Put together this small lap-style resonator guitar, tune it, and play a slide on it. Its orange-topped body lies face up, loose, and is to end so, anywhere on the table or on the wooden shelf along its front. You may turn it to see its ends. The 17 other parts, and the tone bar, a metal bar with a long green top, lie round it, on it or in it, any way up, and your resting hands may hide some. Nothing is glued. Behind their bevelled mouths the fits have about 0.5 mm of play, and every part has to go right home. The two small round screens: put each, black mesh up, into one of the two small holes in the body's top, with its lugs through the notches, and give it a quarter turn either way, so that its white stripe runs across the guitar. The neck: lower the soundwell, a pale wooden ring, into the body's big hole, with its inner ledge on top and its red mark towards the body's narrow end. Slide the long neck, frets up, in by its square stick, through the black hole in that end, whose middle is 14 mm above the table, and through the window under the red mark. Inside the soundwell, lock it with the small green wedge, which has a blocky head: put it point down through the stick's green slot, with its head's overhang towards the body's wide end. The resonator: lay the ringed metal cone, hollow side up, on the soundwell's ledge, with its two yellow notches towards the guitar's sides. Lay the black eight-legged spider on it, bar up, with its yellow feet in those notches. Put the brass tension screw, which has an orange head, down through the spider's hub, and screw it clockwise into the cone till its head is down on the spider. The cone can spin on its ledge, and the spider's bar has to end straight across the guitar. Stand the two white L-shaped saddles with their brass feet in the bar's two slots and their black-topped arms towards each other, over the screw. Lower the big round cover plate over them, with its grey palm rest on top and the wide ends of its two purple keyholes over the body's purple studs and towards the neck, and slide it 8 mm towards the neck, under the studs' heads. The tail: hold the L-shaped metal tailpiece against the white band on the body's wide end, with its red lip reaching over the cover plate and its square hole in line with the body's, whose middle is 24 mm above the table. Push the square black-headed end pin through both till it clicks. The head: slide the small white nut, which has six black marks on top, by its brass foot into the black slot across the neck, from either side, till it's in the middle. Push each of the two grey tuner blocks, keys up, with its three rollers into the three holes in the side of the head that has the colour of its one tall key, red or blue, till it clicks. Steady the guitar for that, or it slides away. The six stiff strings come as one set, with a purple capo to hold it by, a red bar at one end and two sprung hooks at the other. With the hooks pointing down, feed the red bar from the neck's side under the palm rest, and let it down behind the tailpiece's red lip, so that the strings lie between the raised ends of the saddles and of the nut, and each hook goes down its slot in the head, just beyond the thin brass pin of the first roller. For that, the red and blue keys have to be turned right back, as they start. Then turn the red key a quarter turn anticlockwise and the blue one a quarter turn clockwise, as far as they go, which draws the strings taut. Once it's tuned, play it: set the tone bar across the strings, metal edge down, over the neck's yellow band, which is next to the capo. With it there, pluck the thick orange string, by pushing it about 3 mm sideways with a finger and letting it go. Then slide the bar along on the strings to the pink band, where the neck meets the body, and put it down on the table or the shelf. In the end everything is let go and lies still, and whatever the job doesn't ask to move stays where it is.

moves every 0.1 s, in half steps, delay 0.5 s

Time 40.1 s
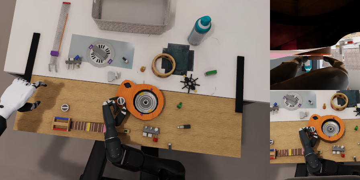C579 R485747285559548565426500567033e533734215 L414717285553585499545474585060e363710204

R498504502499524504490e447490495
R496504501497510506490
R502502502499504506490
R504504501
R504504501
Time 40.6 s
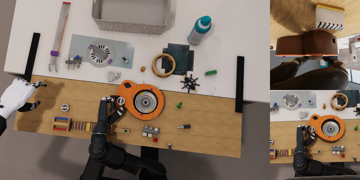C579 R485747285577547544451500587033e516733214 L414717285553585499545474585060e363710204

R504504501
R504504501
R504504501
R504504501
R504504501
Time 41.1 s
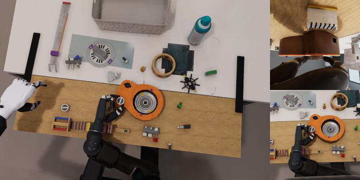C579 R485747285579548538456500590033e510732213 L414717285553585499545474585060e363710204

R504504501
R504504501
R504504501
R504504501
R504504501
R504504501
R504504501498502502514
R504504501498502502514
R504504501498502502513
R504502501
R504502501
R504502501
R504502501
R504502499
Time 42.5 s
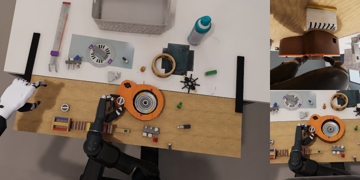C579 R485747285579548538457500590035e511732213 L414717285553585499545474585060e363710204

R504502499
R504502501
R504502501
R504502499
R504502501
R504502501
R504502501
R504502499
R504502499
R504502501
R504502501
R504502501
R504502501
R504502499
R504502499
R504490501500496502500
R504478501500490502500
R510458503502482502500
R519438508504474499500
R531454518500484514500
R540474527494496529500
R545486532489506536500
R545486532488508534500
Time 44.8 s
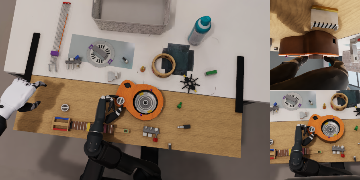C579 R484746284576551541452502588036e513733214 L414717285553585499545474585060e363710204

R543486533486508534500
R543486533486508534500
R545484532488508534500
R547486532488508534500
R550486528486508534500e554478527
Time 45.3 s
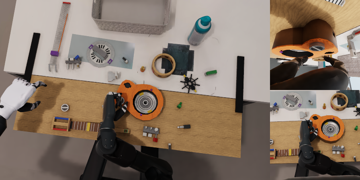C579 R489742287560568541444500583036e523733216 L414717285553585499545474585060e363710204

R551486524486508534500e564474528
R561484520486512528500
R564486514483514526500
R557488501482512531500
R554492493484510530500e563486504
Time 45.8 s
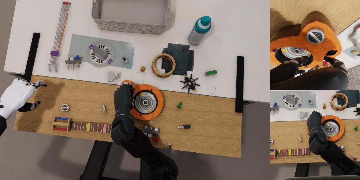C579 R495743292536590525447498585036e528732218 L414717285553585499545474585060e363710204

R551494489484512530500e571484501
R557496488484512528500
R553496487486512528500
R547500488487512524500
R535504489488508518500e553488491
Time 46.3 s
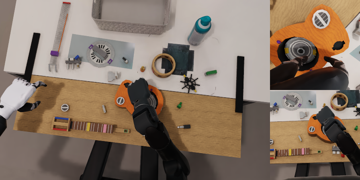C579 R503743292508599506451498587036e539729221 L414717285553585499545474585060e363710204

R524506495493506511500e550484495
R527508503500508500500
R519506504500506500500
R510508501500504502500e524490497
R508508501500504502500e528488498
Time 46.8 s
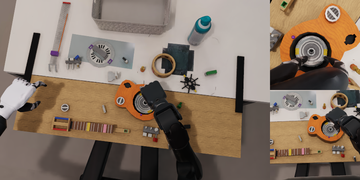C579 R510744287482598491455500590036e550728219 L414717285553585499545474585060e363710204

R517508504500506500500
R515502506
R509498507
R507494507
R507492507
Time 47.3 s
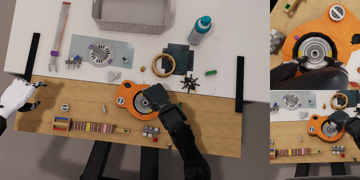C579 R512747285476596487457502590036e557727218 L414717285553585499545474585060e363710204

R507492507
R507492507
R505492507
R503494504
R500496502
hold
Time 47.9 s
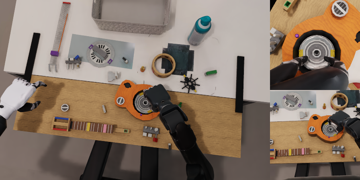C579 R513749285475596486458502591036e559726217 L414717285553585499545474585060e363710204

hold
hold
hold
R496510501502500498495
R492520499504498497495
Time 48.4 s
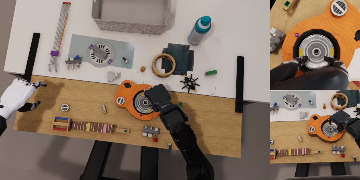C579 R514748285475596487459502591036e559726217 L414717285553585499545474585060e363710204

R490526497
R491528493e507500495
R491526493e510498497
R497516494
R501514496
R497516496
R496518497
R495516495
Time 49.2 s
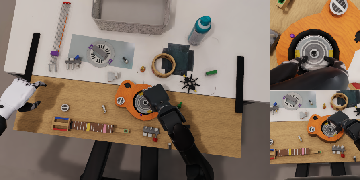C579 R512752285477597490459500591036e559727216 L414717285553585499545474585060e363710204

R497514496
R496510497
R497506496
R496504497
R496504497
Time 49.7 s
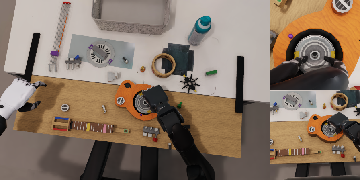C579 R512754285477597490459500591036e560727215 L414717285553585499545474585060e363710204

R497504496
R497504496
R497504496
hold
R500502498500500498466
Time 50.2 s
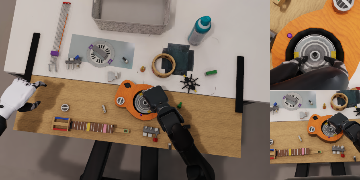C579 R512755285477597490459500591036e560728215 L414717285553585499545474585060e363710204

R500502498498500498466
R500500500500500500483
R500500500500500500483
R500500502500500500483
R498492500
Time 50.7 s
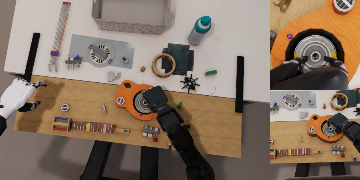C579 R512756285477597490459500591029e559728215 L414717285553585499545474585060e363710204

R498484498
R498470498
R496456503
R499444506
R501438508
R501432508
R501428508e518458532
R501450508e517466522
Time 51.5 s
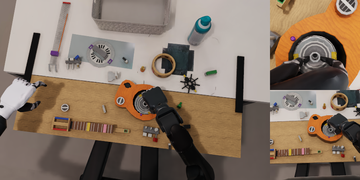C579 R511754283478597488459502591022e559727216 L414717285553585499545474585060e363710204

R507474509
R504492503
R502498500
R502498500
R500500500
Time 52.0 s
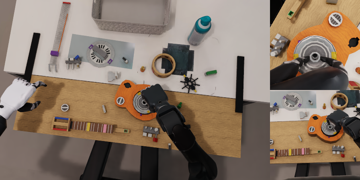C579 R510741284477596488458501591011e560722221 L414717285553585499545474585060e363710204

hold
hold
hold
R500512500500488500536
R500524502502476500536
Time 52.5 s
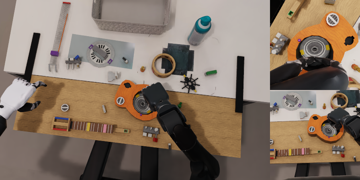C579 R511739284477597489459500591000e562720222 L414717285553585499545474585060e363710204

R504530503502472500524
R508534503500472498506e530482498
R506532501500484498500e524486497
R508526501
R500518500
R498512498
R498512498
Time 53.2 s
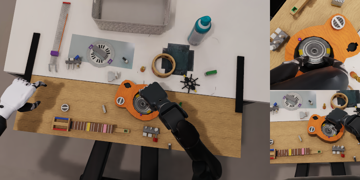C579 R509743284478597486444500583030e564720221 L414717285553585499545474585060e363710204

R496512499
R496516499
R494516497e503500496
R496514497e506498497
R498506500
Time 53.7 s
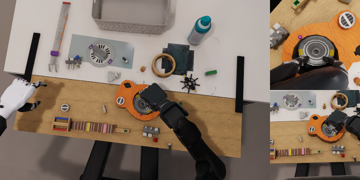C579 R510748284480597485441501581031e566719220 L414717285553585499545474585060e363710204

hold
hold
hold
hold
hold
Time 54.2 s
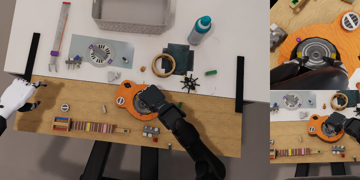C579 R509751283481597485440501580031e566720220 L414717285553585499545474585060e363710204

hold
R498506500500500502500
R496510499503500504500
R496510497
R495514495
R496516497
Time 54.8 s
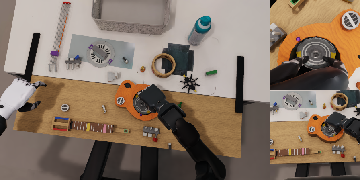C579 R509751283480597485441500580031e566720220 L414717285553585499545474585060e363710204

R496514497
R495514495
R496508497
R496504499
hold
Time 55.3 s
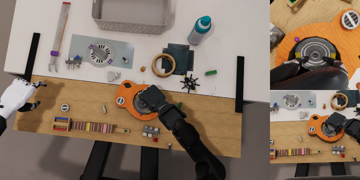C579 R509753283478597486441498581031e566720219 L414717285553585499545474585060e363710204

hold
hold
hold
R498500498500498500467
R500500500500498500467
